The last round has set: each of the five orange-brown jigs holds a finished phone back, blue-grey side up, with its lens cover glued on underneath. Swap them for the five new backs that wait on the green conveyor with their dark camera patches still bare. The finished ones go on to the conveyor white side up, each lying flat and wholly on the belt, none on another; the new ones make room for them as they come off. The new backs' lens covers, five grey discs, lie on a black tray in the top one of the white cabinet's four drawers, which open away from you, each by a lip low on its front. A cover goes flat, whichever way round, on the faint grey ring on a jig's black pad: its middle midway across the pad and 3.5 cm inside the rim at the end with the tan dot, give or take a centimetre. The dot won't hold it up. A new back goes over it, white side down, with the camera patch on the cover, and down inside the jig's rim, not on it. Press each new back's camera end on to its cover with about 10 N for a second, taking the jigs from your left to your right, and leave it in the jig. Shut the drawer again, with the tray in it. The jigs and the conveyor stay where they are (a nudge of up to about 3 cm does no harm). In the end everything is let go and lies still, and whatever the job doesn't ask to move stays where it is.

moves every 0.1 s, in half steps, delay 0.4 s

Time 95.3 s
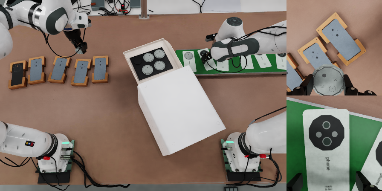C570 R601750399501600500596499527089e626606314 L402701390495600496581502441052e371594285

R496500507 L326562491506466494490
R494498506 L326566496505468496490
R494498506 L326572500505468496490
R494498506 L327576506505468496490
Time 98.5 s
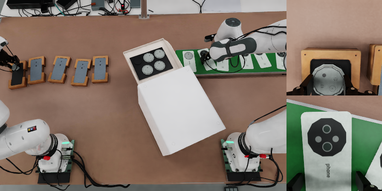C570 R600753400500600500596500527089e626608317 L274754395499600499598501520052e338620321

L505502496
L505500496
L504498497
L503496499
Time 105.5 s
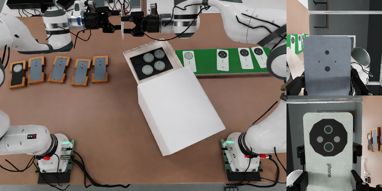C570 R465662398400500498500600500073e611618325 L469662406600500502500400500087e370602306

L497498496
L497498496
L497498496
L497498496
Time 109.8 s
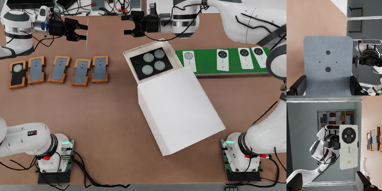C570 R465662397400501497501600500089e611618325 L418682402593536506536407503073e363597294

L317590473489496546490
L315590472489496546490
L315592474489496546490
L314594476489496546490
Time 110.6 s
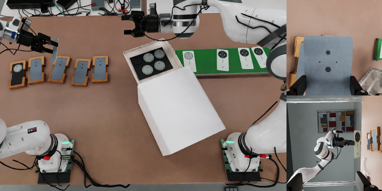C570 R465662397400500497500600500089e611618325 L365705395567573507573432510073e357597292

L308600482487496545490
L307598484487496545490
L306596486487496545490
L304596485487496545490
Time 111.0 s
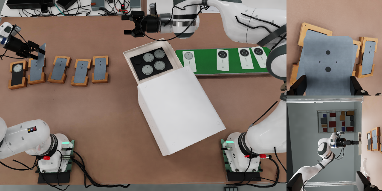C570 R465662397400500497500600500089e611618325 L339717391549587507586451514073e354598294

L308598486488498544490
L312598487488498544490
L337598488487498536490
L360598491488498532490
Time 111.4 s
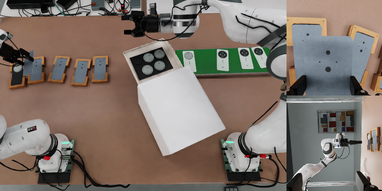C570 R465662397400500497500600500089e611618325 L313729387528596505594472517073e349601299

L396592495491498522490
L424588498492500516490
L448570500492500511490
L462552498494502508490
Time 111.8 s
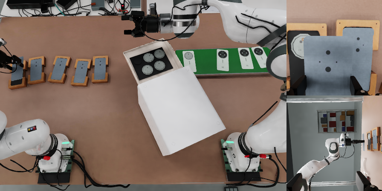C570 R465662397400500497500600500089e611618325 L289741385508600503598491520073e344606306

L469534499494502506490
L473524499494502506490
L476520499494502503490
L477520497494502503490
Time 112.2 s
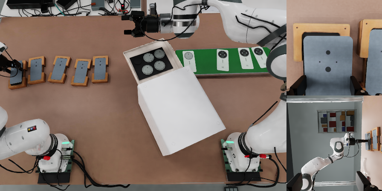C570 R465662397400500497500600500089e611618325 L281751384502600502598498521073e341611313

L478522495494502503490
L478522495494502503490
L480524496494500503490
L487520500
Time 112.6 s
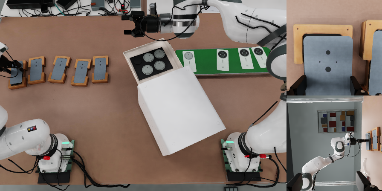C570 R465662397400500497500600500089e611618325 L280752385501600502598499521073e341612314

L495516502
L501510503
L501506503
L501504503
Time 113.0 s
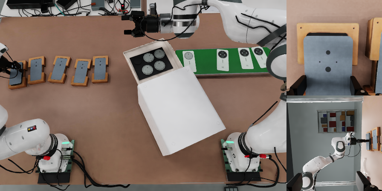C570 R465662397400500497500600500089e611618325 L277754384499600499598501521073e340614315

L501502503
hold
hold
hold
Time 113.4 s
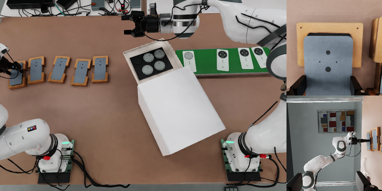C570 R465662397400500497500600500089e611618325 L277756384499600498598501521073e339615316

L502502501
hold
L502502501
L502502501502502501490
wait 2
L502500496
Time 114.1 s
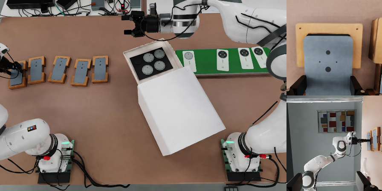C570 R465662397400500497500600500089e611618325 L277756384499600499598501521073e339615317

L502500496
L502500496
L502500496
L502500496
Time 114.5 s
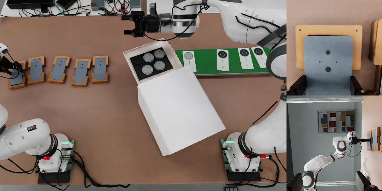C570 R465662397400500497500600500089e611618325 L277757385499600499598501520073e339616317

L504498497
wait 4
L501496498
L501496498
hold
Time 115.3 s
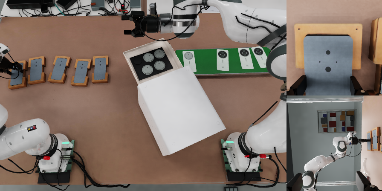C570 R465662397400500497500600500089e611618325 L277757384499600499598501520073e339616317

hold
hold
hold
hold
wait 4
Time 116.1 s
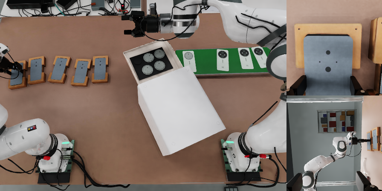C570 R465662397400500497500600500089e611618325 L277757384499600499598501520073e339615316

L500500500500498500514
L500500500500498500512
L500500500500498500512
hold
L499492502
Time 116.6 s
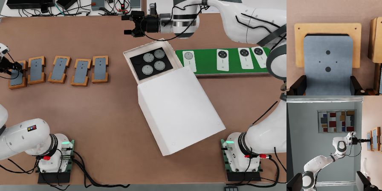C570 R465662397400500497500600500089e611618325 L277757384499600499598501520073e339615316

L499484502501498498500
L497476510501498498488
L497472519500498496488
L496480534499500497468
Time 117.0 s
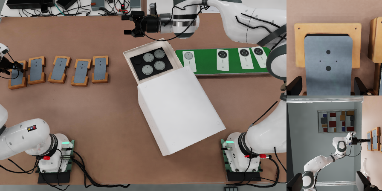C570 R465662397400500497500600500089e611618325 L277757384499600499598501520085e339615316

L492490550499500497479
L490502558499500497464
L489512560497498496481
L490520549496498498476
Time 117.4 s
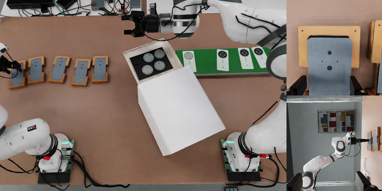C570 R465662397400500497500600500089e611618325 L277754385499600500598501520073e339614315

L491524538496496498491
L494524528496496498484
L498520521496496498493
L500518518498496499486
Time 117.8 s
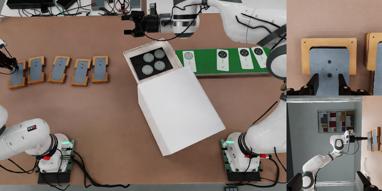C570 R465662397400500497500600500089e611618325 L276751391499600501598500519035e339615316

L501516516498496499493
L501516516499498497485
L499514515498498499492
L498512512498498499490
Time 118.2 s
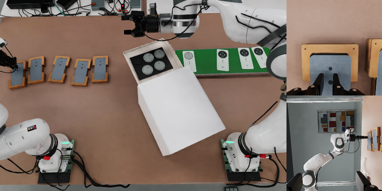C570 R465662397400500497500600500089e611618325 L275752393499600500598501519019e338617318

L498510508
L501508503
L503504499
L504502497
